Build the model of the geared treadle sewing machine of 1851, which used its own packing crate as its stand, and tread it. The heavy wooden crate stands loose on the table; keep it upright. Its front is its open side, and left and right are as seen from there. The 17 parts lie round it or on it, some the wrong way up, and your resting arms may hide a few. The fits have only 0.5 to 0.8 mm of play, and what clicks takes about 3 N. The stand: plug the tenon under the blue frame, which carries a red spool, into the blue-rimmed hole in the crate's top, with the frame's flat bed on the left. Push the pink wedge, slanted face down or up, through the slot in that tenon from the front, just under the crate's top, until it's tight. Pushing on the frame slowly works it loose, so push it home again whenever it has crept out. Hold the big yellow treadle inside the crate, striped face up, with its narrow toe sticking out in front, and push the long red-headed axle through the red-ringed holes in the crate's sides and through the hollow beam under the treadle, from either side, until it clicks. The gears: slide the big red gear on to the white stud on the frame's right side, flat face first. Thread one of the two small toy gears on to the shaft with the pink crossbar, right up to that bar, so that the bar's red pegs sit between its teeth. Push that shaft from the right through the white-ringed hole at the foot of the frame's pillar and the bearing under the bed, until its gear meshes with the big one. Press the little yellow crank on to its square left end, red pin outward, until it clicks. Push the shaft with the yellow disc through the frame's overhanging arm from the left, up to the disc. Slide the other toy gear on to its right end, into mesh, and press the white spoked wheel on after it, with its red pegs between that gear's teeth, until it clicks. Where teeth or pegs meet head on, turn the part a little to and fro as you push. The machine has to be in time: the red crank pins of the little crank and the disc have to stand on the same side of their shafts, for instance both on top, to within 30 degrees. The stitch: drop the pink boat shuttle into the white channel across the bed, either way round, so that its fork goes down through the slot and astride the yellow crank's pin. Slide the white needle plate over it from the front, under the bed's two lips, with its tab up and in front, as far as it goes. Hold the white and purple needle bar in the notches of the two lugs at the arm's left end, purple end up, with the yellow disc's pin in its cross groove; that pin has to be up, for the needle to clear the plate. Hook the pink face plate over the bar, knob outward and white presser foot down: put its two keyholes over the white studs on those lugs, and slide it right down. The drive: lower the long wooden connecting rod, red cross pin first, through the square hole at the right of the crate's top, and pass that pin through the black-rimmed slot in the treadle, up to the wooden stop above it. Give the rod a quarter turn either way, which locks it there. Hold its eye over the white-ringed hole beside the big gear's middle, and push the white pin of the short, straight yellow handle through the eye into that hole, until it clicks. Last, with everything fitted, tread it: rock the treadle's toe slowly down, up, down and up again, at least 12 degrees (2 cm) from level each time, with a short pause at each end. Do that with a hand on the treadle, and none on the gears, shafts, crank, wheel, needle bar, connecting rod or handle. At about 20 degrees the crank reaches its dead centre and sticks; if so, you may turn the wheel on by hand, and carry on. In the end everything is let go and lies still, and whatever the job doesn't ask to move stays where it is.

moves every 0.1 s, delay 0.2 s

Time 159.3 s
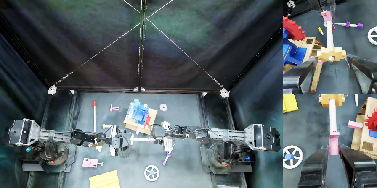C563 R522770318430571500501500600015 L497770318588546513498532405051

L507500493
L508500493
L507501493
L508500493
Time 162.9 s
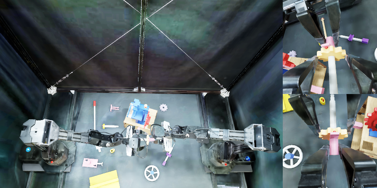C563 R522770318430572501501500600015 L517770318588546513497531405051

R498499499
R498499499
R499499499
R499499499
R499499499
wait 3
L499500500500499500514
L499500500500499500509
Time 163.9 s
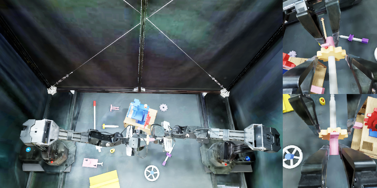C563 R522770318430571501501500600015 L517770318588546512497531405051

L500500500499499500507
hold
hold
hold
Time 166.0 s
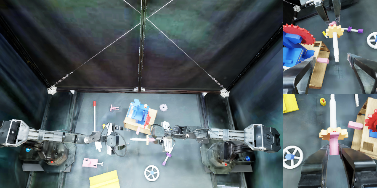C563 R522770318430571500501500600015 L493758318588544515499533405059

L497507497
L498507497
L499507498
L499507497
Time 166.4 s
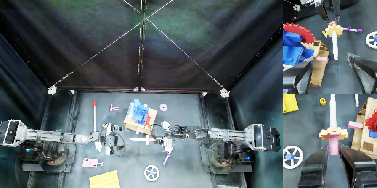C563 R522770318430571500501500600015 L492758317588544515500532405059

L499506498
L499505498
L500503499
hold
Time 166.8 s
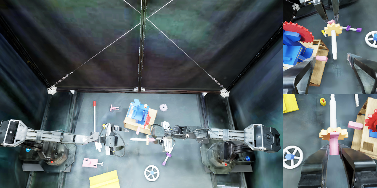C563 R522770318430571500501500600015 L492759317588545514499531405059

hold
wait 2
R525501511500502499490 L492501528503491499500
R550502523500505497490 L484502555506482498500
R565505529499508497490 L476499574508476495500
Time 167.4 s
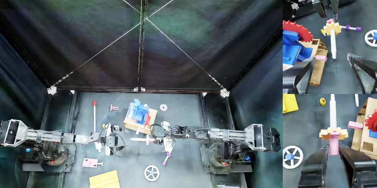C563 R522770318430571500500500600015 L491760317588546515500532405059

R567508525499509497490 L471495578510475493500
R566513516499508498490 L467489574511478491500
R565517511498507499490 L465485571512479489500
R554522519498510501490 L460478565513482484500
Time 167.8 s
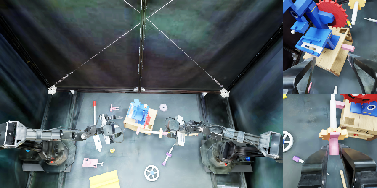C563 R542769328431572507508499600015 L484760340583539540526537411059

R543524528498514503490 L456473559514485481500
R507518533498512503490 L458474539512495479500
R477510533498509502490 L462477521509503478500
R463507523498504501490 L470494490500515481500
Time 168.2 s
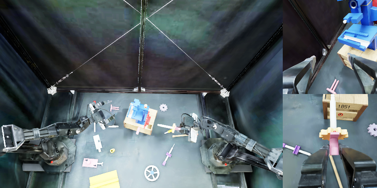C563 R559774337430570516520497598015 L470754361577517561552538424059

R463504514498502501490 L476507468493524484500
R478504506 L482521452485527491500
R490504502 L485529446479527496500
R497504500 L488528453481521500500
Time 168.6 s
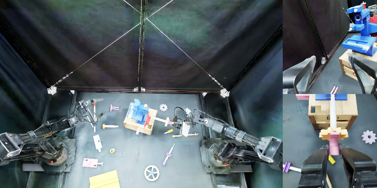C563 R549775344430568520526499597015 L459752359588499548547521414059

R499504500 L490525463484516502500
R499503499 L494515479491509502500
R499504499 L497507491496503501500
R500503500 L498502498
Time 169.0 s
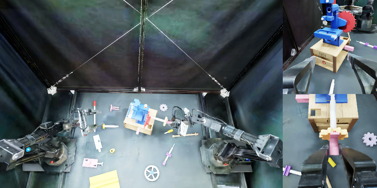C563 R548776345430568520526499596015 L455760344597506525525500403059

R499501500
hold
hold
hold
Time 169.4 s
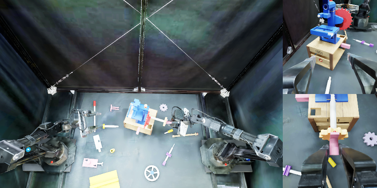C563 R547776345430569519526500596015 L455761343597507523523499403059

hold
hold
hold
hold
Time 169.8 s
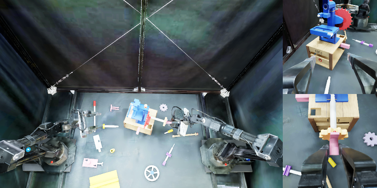C563 R547776345430569519526500597015 L455761343597507523523498403059

hold
R498500500501500499490
R496500501502500499490
R494501501502499498490
R493501502502500498490
R496501502
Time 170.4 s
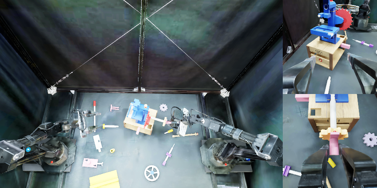C563 R547777345431569520526498597015 L455761343597507523523498403059

R498500501
hold
hold
hold
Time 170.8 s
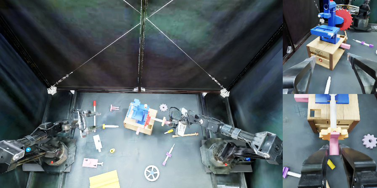C563 R545777345432570520525497597015 L455761343597507523523498403059

R497499501501500501490
R495499501
R495499501500500501490
R496500501499501501490
R497500501
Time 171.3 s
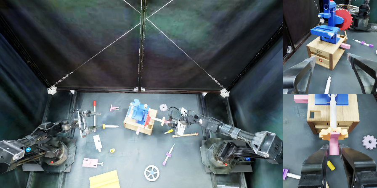C563 R544777346431569521526497597015 L455761343597507523523498403059

R497500501
R495500501501499500490
R493500502
R494499502
